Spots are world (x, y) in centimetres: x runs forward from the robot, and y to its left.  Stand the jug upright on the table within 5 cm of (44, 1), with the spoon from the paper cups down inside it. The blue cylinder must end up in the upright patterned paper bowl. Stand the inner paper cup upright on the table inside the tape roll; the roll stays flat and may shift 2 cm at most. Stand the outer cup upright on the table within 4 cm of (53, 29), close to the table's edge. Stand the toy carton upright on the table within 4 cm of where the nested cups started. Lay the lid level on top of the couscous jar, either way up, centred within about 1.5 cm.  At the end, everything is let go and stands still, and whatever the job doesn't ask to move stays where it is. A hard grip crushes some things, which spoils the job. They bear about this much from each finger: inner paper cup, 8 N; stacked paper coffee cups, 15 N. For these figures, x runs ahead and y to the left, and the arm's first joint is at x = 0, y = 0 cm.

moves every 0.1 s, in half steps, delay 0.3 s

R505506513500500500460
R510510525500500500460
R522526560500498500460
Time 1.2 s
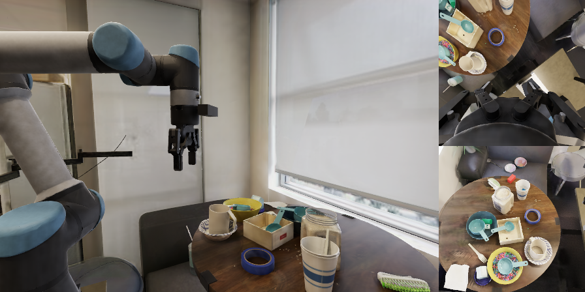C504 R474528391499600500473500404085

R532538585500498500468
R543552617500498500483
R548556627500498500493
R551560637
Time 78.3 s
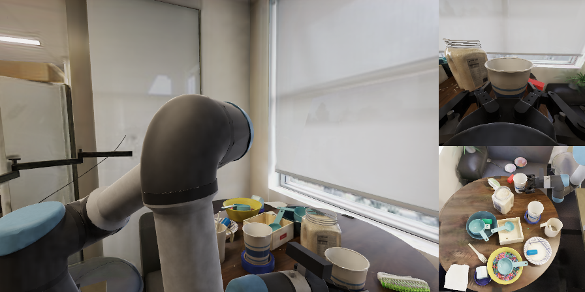C504 R571590366588521543544500410085

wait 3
R500486500
R500472500
R500444500
R500426500
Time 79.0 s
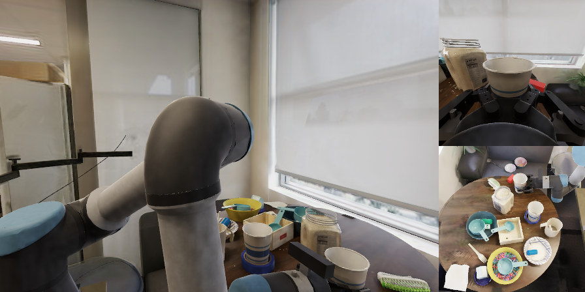C504 R572590366588521543544500410076

R500430500
R500448500
R500476500
R498488502
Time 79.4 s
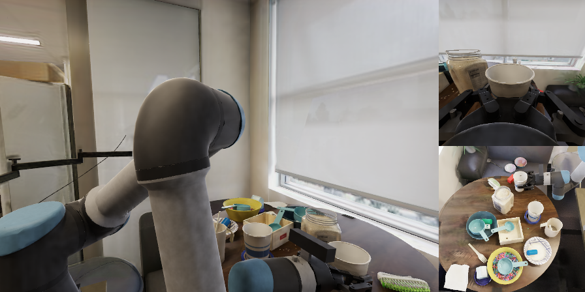C504 R572580366588521543544500410076

hold
hold
hold
hold
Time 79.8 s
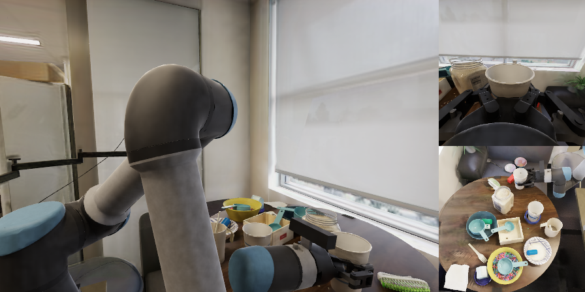C504 R572576366588521543544500410076

R500486500
R500474500
R500442500
R498420500
R498386500
R500370500500498500500
R493374509
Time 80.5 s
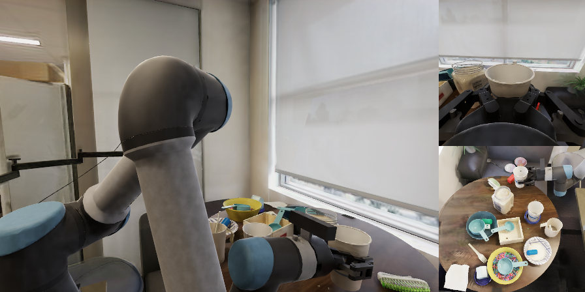C504 R572570366588521543544500410076

R484392519
R468426539
R456448556500498500500
R438482582
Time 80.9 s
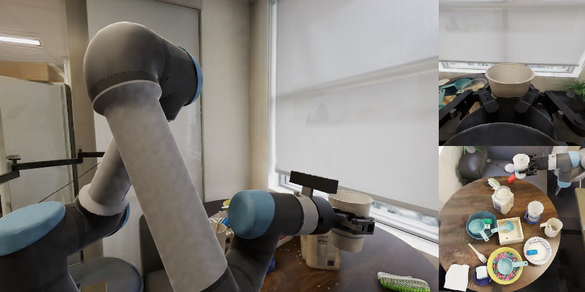C504 R572548367588521544545500410076

R426498597
R415514614
R412516618500498500500
R408518622
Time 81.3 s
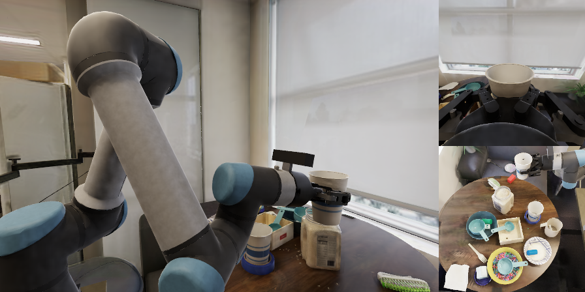C504 R563540378587521544545500411076

R408516620
R408516622500498500500
R408516622
R408518622
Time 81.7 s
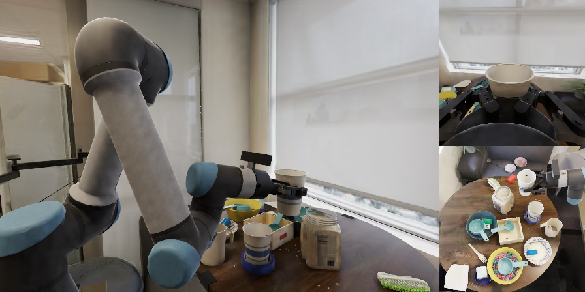C504 R547543399587521545546500411076

R408518622500498500500
R408520622
R408522622
R408524622
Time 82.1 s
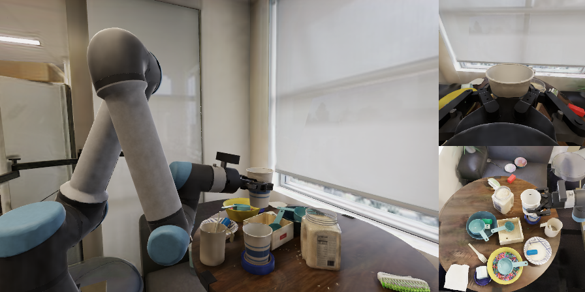C504 R531546421586521546547500412076

R408524622500498502500
R410522622
R410520622500496500500
R414522618
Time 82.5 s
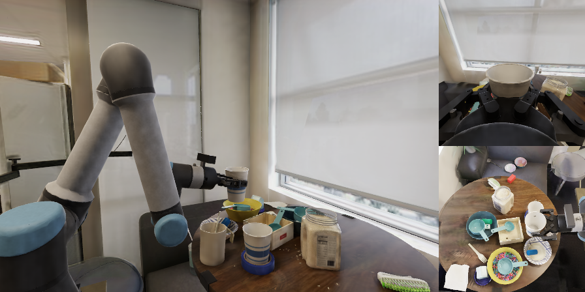C504 R514549443586521547548500412076

R419520611
R435528590
R449532571
R470558543
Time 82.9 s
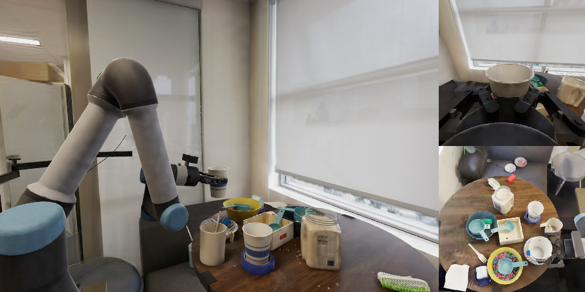C504 R498552465585521548549500413076

R483576527
R495596510
R500598504
R500578500
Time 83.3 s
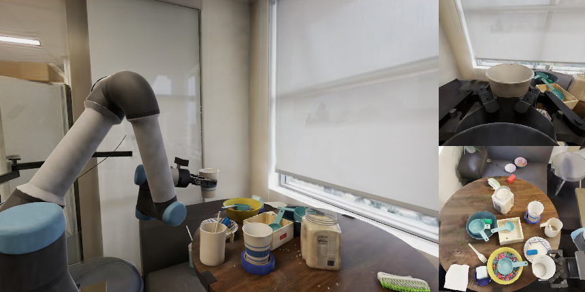C504 R489558476585521548549500413076

R500556500
R502526500
R502514502
R502504502
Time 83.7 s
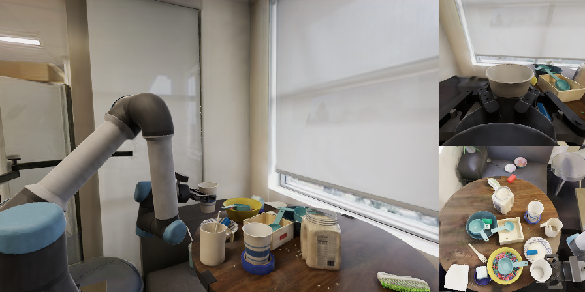C504 R489573477585521548549500413076

R502504500
R502504500
R502504500
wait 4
R502516500
R506532501
R506550501
R504556500
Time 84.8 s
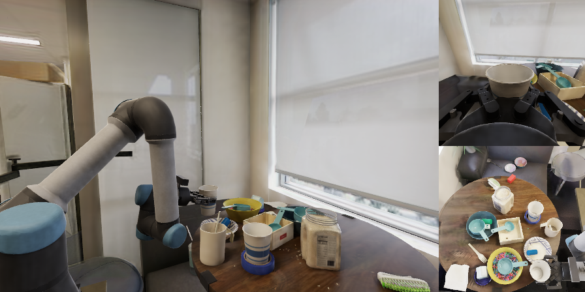C504 R489576477585521548549500413076

R500548500
R500536500
R500516500
R500506500
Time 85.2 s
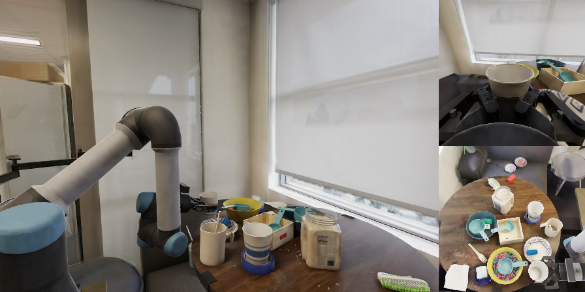C504 R490585477585521548549500413076

hold
hold
R500498500500498500509
R500498500500498500509
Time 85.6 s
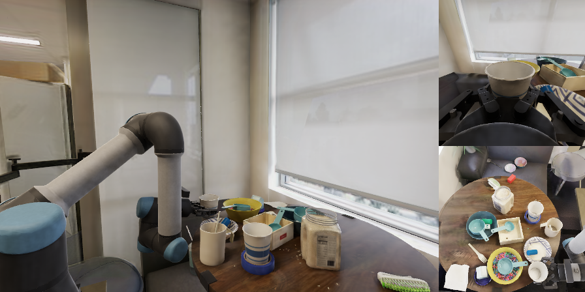C504 R490587477585521548549500413076

R500498500500498500508
hold
hold
hold
R489494493
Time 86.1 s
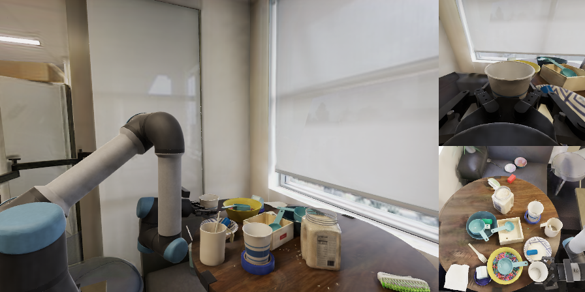C504 R490587477585521549550500413085

R477492486
R456488474498500504500
R441486468495500508500
R441468468491498515500
R450454475486496521500
R475420488481496526500
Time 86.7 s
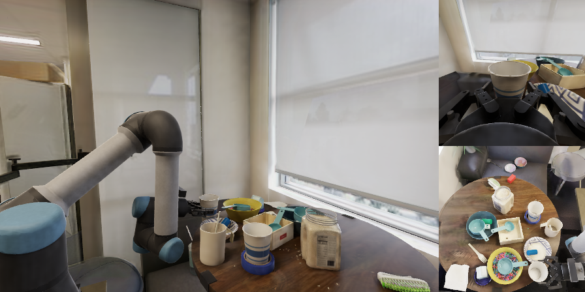C504 R485586474584523549550500413085

R490400497479496530500
R513388509479496532500
R523394514479496534500
R550422527477496534481
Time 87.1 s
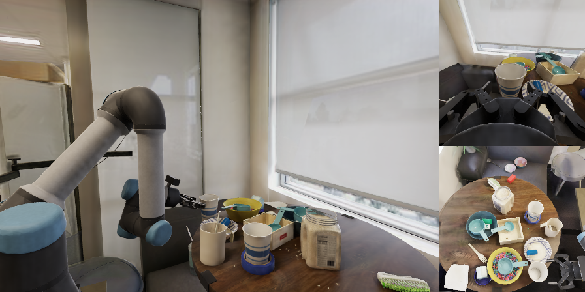C504 R478577470579538547552498414085

R569444537477494534481
R599480556475494536482
R612496565474494538500
R626510572474496538500
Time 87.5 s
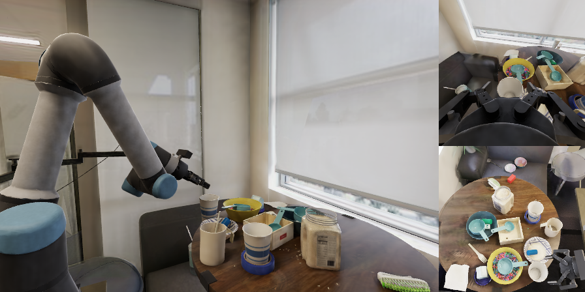C504 R483560473568561542555497416076

R626512570474496538500
R628514570474496538500
R626516570472494540500
R628516570472494540500
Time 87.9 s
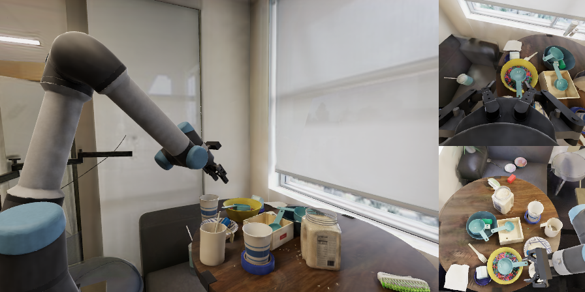C504 R503559485550580533558497419066

R628518570472494540500
R615520563475496536500
R601522558477496534500
R571540539479496530500
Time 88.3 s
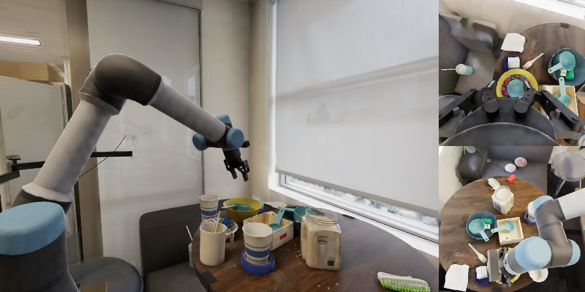C504 R525560498528594519562497421066

R551554529481496528500
R523560512486496521500
R511548507491498513500
R502530498495500506500
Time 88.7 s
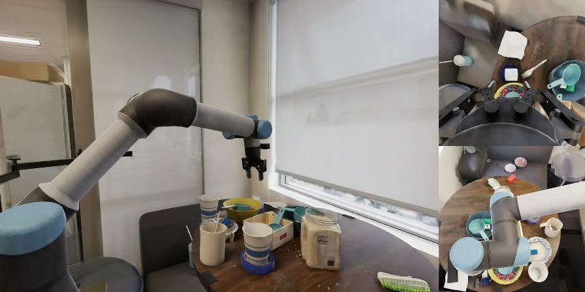C504 R542564507508600505564499423066

R502516498
R500508498
R500508500
R500508500
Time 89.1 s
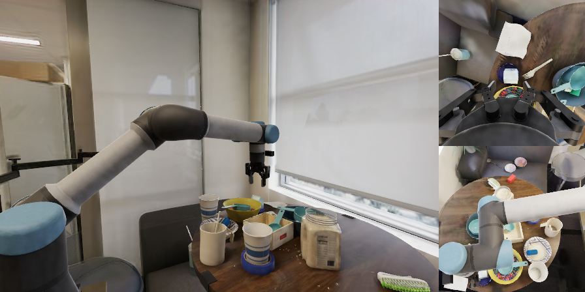C504 R544571508500600500565500424066

R500504500
hold
hold
R500512498
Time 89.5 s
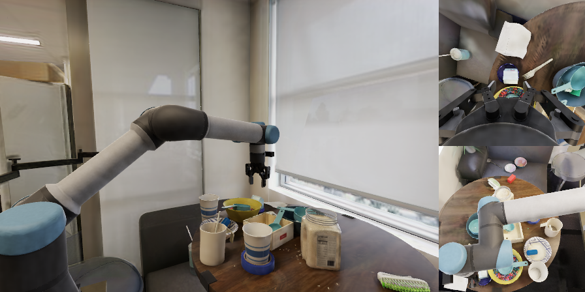C504 R544571508500600500565500424066

R500524498
R498550496
R496568496
R496580496
R498578498
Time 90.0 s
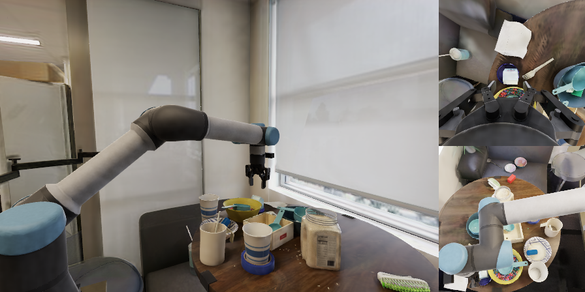C504 R544575508500600500565500424066

R500562498
R500546498
R500524498
R500514500
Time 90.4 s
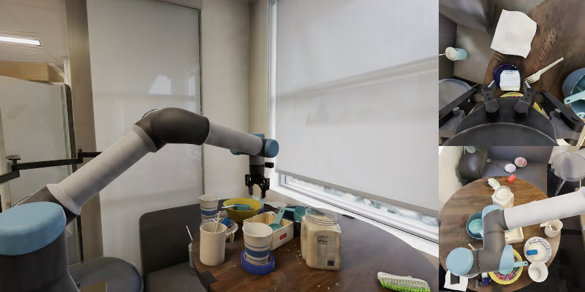C504 R544586508500600500565500424066

R500506500500498502460
R500504500500498502460
R500502500500498500460
R500500500500500500460
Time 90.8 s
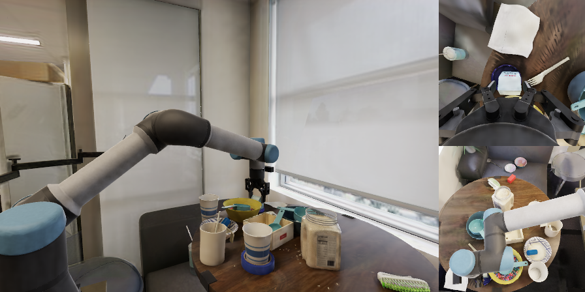C504 R544590507500600500565500424065

R500502500500500500460
R498502500500500500460
R500502500500500500460
hold
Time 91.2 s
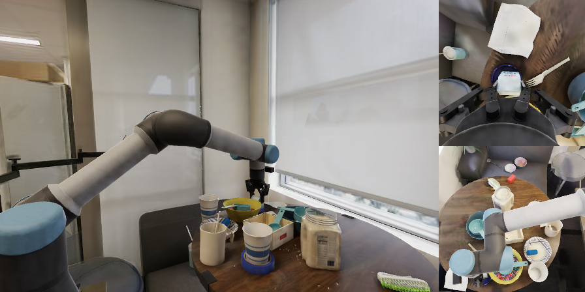C504 R544591507500600500565500424048

hold
hold
hold
hold
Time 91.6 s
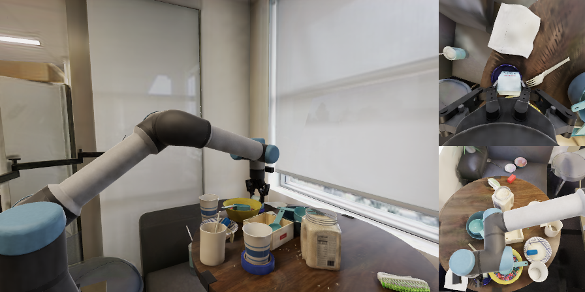C504 R544591507500600500565500424048

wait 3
R498488500
R498474500
R507438509
R520408520
R519388508
R511394489
R505414446
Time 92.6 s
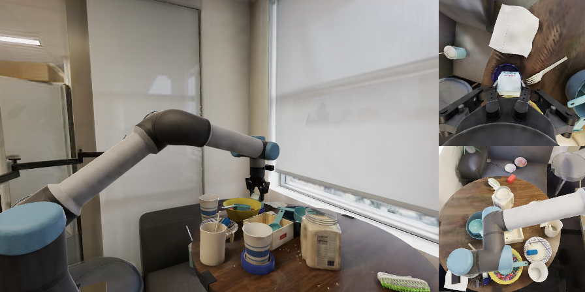C504 R544586508499600499565500424048

R510428421
R511444383
R515446367
R516450353
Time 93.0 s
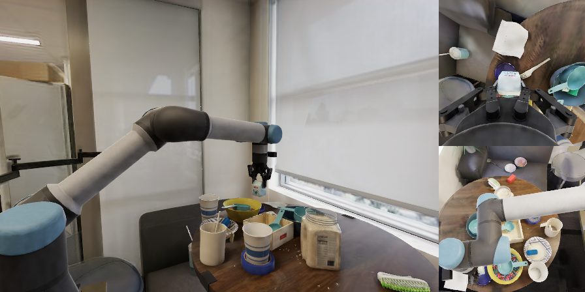C504 R546570503499600499565500424048

R518450353
R516450355
R516450353
R516450353
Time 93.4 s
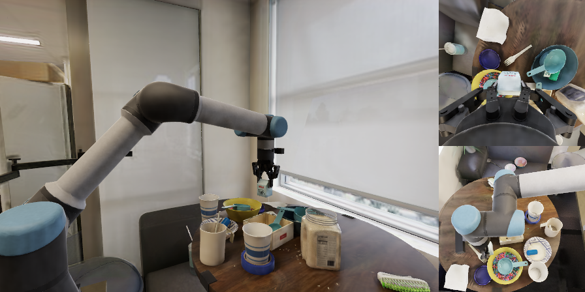C504 R548563480498600499565500424048

R516452353
R516452353
R514452353
R514452353
